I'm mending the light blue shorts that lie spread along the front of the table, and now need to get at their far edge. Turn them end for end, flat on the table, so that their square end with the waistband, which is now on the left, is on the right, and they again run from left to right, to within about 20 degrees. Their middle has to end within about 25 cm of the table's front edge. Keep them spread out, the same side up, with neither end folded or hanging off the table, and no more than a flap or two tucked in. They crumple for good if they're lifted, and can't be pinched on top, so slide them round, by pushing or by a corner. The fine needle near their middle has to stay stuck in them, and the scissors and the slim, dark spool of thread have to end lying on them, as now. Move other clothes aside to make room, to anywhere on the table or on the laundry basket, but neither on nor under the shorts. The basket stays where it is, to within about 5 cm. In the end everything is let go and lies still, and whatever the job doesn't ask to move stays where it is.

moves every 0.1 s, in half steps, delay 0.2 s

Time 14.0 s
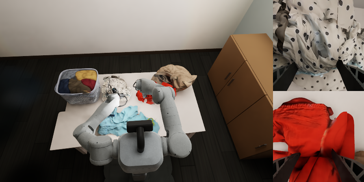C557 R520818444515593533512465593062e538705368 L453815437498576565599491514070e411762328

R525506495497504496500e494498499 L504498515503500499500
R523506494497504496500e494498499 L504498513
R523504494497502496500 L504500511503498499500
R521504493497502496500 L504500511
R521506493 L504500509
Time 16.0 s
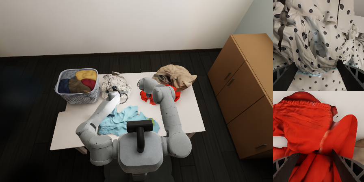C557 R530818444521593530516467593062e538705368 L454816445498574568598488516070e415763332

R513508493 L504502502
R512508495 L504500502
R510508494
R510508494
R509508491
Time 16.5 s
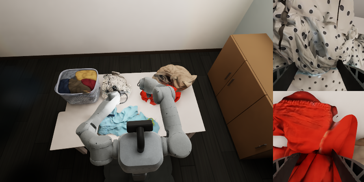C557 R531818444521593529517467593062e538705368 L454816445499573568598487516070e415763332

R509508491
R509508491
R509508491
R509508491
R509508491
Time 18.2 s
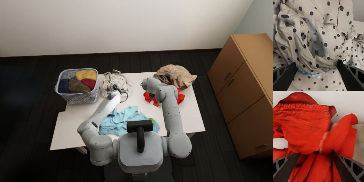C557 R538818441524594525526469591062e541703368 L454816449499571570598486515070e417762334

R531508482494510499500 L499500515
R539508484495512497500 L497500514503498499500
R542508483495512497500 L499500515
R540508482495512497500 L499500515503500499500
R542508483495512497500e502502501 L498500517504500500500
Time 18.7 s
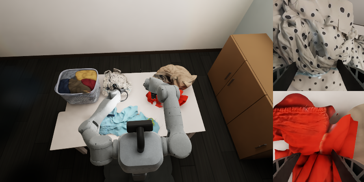C557 R544818438526594522532470590062e544702368 L454815453499569572598485516070e418762335

R538508483495510497500e502502501 L497500514
R541508485495510497500 L500502513503500499500
R539508484495512497500 L499500515
R542510483495512497500 L499500515503498499500
R540510482495512497500 L499498515504498500500
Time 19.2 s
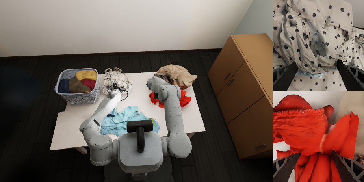C557 R551819437528594517540473587062e546702369 L454816457500567574597483515070e420762337

R543510481495512497500 L499500515
R541512480492512498500 L499502515503500499500
R541512480492512498500 L499500515
R542512479495512497500 L500500513503500499500
R541512476495512497500 L499500515504498500500
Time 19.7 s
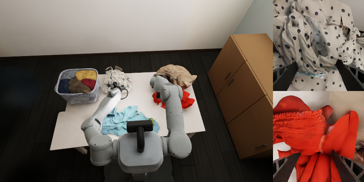C557 R559819435530595512548475584062e549703369 L454816461500565576597482515070e422761339

R539512475494510499500 L497500514
R539510475494510499500 L500500513503500499500
R539510475494510499500 L499500515
R539510475494512499500e504504502 L497502514503500499500
R539510475494512499500e502506501 L499500515504498500500
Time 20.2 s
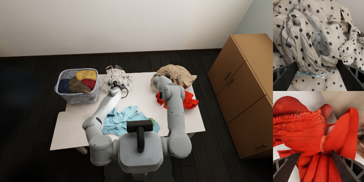C557 R566819433531595508554476581062e552703369 L454816464500562578597481515070e424761341

R532510480495506497500 L497500510
R528510480495506497500 L500500509
R531510478494508499500 L498500513503500499500
R539512475494512499500 L499500515
R539512475495512497500 L497502514503500499500
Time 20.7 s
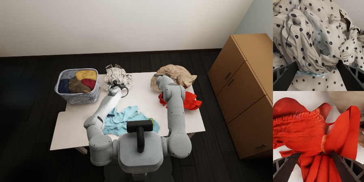C557 R571819431531595504559477578062e553703369 L454816467499561579597481516070e426761342

R537512476494510499500 L499498515
R538512474494510499500 L497500514503498499500
R540512473494510499500 L499498515504498500500
R530512475494508499500 L499500511
R508466479496506500500 L496468469
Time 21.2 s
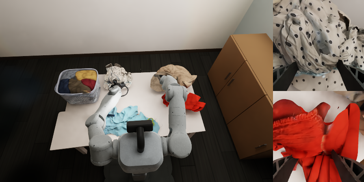C557 R579819429532595500565479573062e556703369 L454816471500558581597479515070e428760343

R487418485 L491436428
R472384502500496500500e470412479 L487420413
R464380509501490498500e462414472 L485422414
R452392503501480498500 L487418415
R437398500501472498500 L487418413
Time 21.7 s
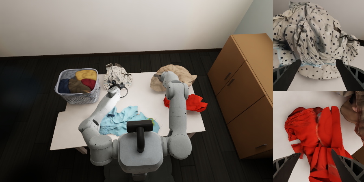C557 R577803426532595496566481573062e554692366 L454802460499557582597479515070e417761336

R420406496500464500500 L488420411
R415410496502462501500 L487418413
R448446496502478501500 L490452448
R483482498500494500500 L494486481
R500502496 L496506494
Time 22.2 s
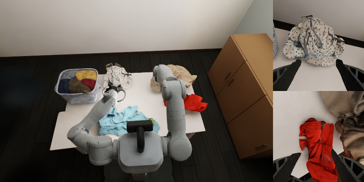C557 R562781426532594505546480586062e545675357 L452783440500557582596479515070e404758324

L497502496
hold
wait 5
L499500497500502500500e495496497
L498498495502508505500e485486495
L496496489502516514500e471470490
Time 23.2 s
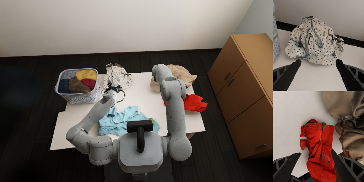C557 R560779426532595506544480588062e544673356 L451781438500557582597479515070e402756323

L492494480501522521500e460452487
L482496469499528524500e449436477
L470506452495530529500e444422465
L454520435489530530500e443412454
L441532417481530529500e446404442
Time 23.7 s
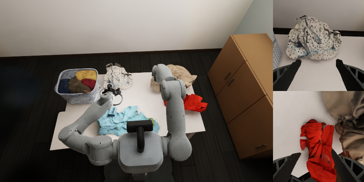C557 R560779426532595506544480588062e544673356 L450782432507559581600493497070e394746318

L422542396476524526500e452400427
L412546376471518521500e462400411
L408548353465514516500e475404398
L408542340462506508500e488412389
L419534332462500501500e503422383
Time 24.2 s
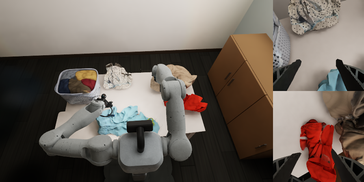C557 R560779426532595506544480588062e544673356 L435793405511576564596510472070e383724301

L441530327461494494500e514436382
L463522332464490487500e527448384
L487510348471486481500e536460388
L504502368475484479500e539472399
L519498391480484477500e541482413
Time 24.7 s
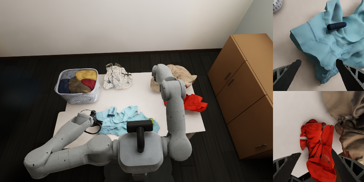C557 R560779426532595506544480588062e544673356 L421802362516593534596494472070e384707274

L525494419487486478500e538490429
L524494443491490482500e530494448
L516494468496494491500e520498470
L508496488e509500487
hold
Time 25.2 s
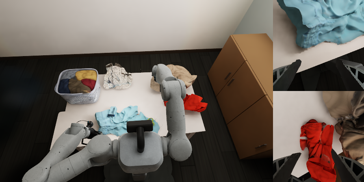C557 R560779426532595506544480588062e544673356 L426802340529593523595475484070e392703256

hold
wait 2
R495504502500496500500e502500501
R479516505498484499500e500506504
R453532510495468502500e496516512
R425548512492456503500e494524517
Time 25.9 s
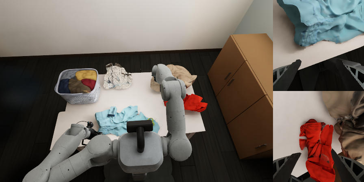C557 R560779426533594507541479589062e544674356 L427801339529593523595474485070e393703255

R403558512494446504500e493532519
R377568508493436505500e491536522
R360570499491430509500e491542522
R343568491492428512500e491546522
R336562483493428514500e491546522
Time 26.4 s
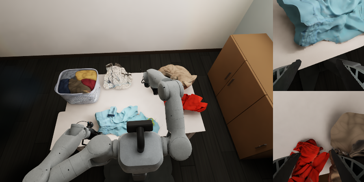C557 R538792430527595516496484599062e542680360 L427801339529593523595474485070e393703255

R332554474494428517500e490548520
R338544466496434518500e491544518
R350532461497440519500e491542513
R368524461498448517500e492538512
R391514463497458514500e493532510
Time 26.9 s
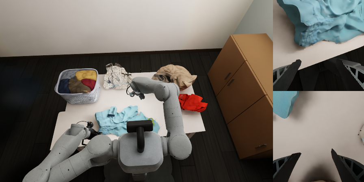C557 R499805426503597522439484578062e540691365 L427801339529593523595474485070e393703255

R417508470499470511500e495526506
R451502482501484507500e498516504
R476502490498494504500e499506502
R492502494
R496500498
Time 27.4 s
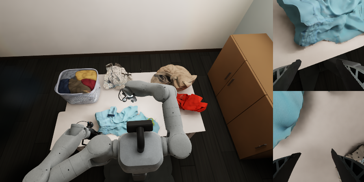C557 R479807419489597521422478558062e539697367 L427801339529593523595474485070e393703255

hold
hold
hold
R499506497499496502460 L500512500501498503460
R499514497498494499460 L502526501500496504460
R503518499499494497460 L504530500500498504460
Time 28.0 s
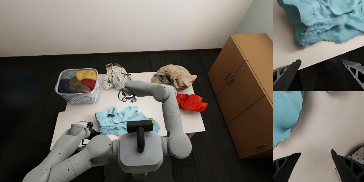C557 R478808419488597520421478557056e539698367 L426802339529593523596474485064e393703255

R503518499499494497471 L506530501500498504463e485494530
R503518499499494497483 L504532500499498506475e484494532
R504518502499494497500e479502496 L504532496497498505493
R504514500e480498495 L506524496
R506512505502496496500 L504524497498498504500
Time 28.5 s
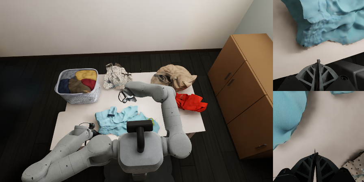C557 R478811419488597519418480554000e538700367 L427808340523594525597479488000e391703260

R504514504501494498500 L500530500499496506500
R503518499499492497500 L504532500499496506500
R504518500499494497500 L503532499497498505500
R503518499499494497500 L503532499498498504500
R503518499499494497500 L502532501500496504500
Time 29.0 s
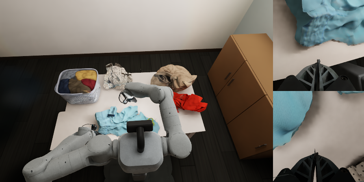C557 R478815418489598517415482549000e534702367 L428815340518595525598484491000e387706265

R502514501e484504496 L502524496
R504512497501496498500e487500496 L502524501497498505500
R506512496502492496500 L497528505498496508500
R506514492499492497500 L503530508499498506500
R505518489497494496500 L501532507500498504500
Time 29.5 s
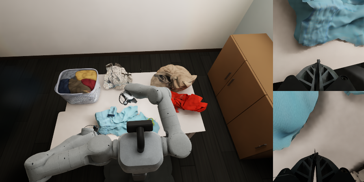C557 R479819418489598516412483545000e532704366 L428821340513596525599488494000e385709272

R506518492499494497500 L501532507499496506500
R504516493499492497500 L501532507499496506500
R505510494 L504520504
R505508485499494497500 L496512512497498505500
R509506478499492497500 L491508522497494510500
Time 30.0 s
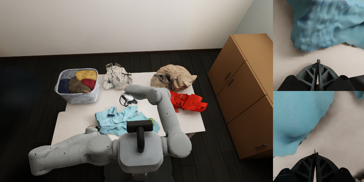C557 R479822416490598515410485540000e531705366 L428828342508596525600493497000e382713280

R510504471497490496500 L492504534502494510500
R511502474498490495500 L495502533503496508500
R513500491499496497500 L495502533502502505500
R516500504500502500500 L496500536501508503500
R519502512500506500500 L493498537500510500500
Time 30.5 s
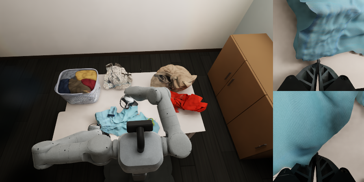C557 R481823411492599513407488534000e531703366 L427830346500597524600499501000e381717287

R519500512500506500500 L493498537500510500500
R518500513502506501500 L492498538502508501500
R518500513502508501500 L495498538502508501500
R519500512500508500500e498494499 L495498538502510501500
R518500509e496494498 L495498533502508501500
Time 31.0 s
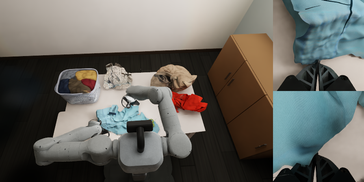C557 R484823412491599513408487537000e533703367 L425830353502597523600500494000e381718292

R517500511501504498500 L495498533502508501500
R515500510501506498500 L496498534500510500500
R518500513503506499500 L496498538502510501500
R521500513502506501500 L496498538502508501500
R521500511500506500500 L497498537500508500500
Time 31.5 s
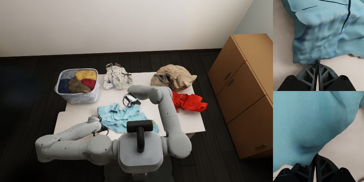C557 R487824414492599513410487541000e533702366 L425830360503598521599500486000e381720296

R520500510500508500500 L498498539502510501500
R517500511500508500500 L498498539502510501500
R517500511 L500498531500508500500
R518500509500506500500 L499498533502508501500
R521500508500506500500 L500498536502510501500
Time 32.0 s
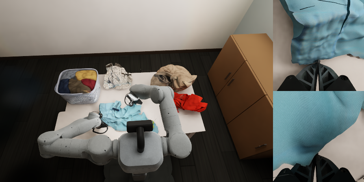C557 R491824417492599514412487546000e535702367 L424830368505598520597500477000e382721302

R522500509500506500500e498494499 L501498538502510501500
R521500508500506500500e496492498 L501498538502508501500
R521500508501506498500 L502498537500510500500
R519500507501506498500 L502498537500510500500
R521500508500506500500 L501496538502510501500
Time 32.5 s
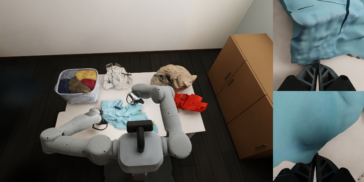C557 R495824419493599514415486551000e536702367 L424830375506598520595500469000e383722307

R519500507 L502496532502508501500
R520500505500506500500 L504498533502508501500
R518500504498506499500 L505498534502508501500
R520500505498506499500e498494499 L506498537502510501500
R521500508500508500500e496494498 L506498537502510501500
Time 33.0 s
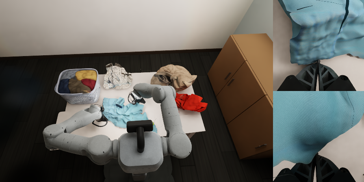C557 R498824420493599514417487555000e538701367 L425830382508598519592500462000e384723313

R522498509501506498500 L506496537502510501500
R521498506501506498500 L506496537502510501500
R521500504500506500500 L506498537504508502500e512488535
R519500503500506500500 L504498531502508501500e511486532
R519500503498506499500 L506496532504510502500
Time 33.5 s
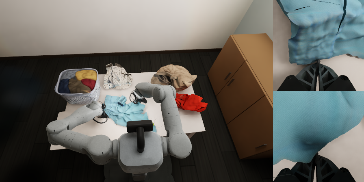C557 R503824421494599514420487559000e538701367 L426830389509598518589501454000e386724319

R521498504498506499500 L506496537505510503500
R522498504500506500500 L511500532504510502500
R522500504500508500500e496492498 L510498534504510502500
R521500502498508499500e495492497 L510498534504510502500
R521498502499506497500 L510498534506510501500
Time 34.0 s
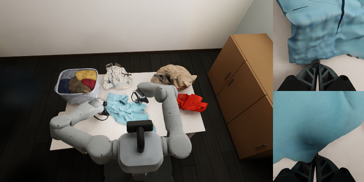C557 R507824422494599513424487563000e540700368 L428830396509598520585503447000e389722325

R521498504 L508500533506510501500e516488530
R517500502500504500500 L504500522504506502500e514486525
R516500499498506499500 L506496528503506504500
R519500498498506499500 L511496532505508503500
R522498500498508499500 L513498533508512502500
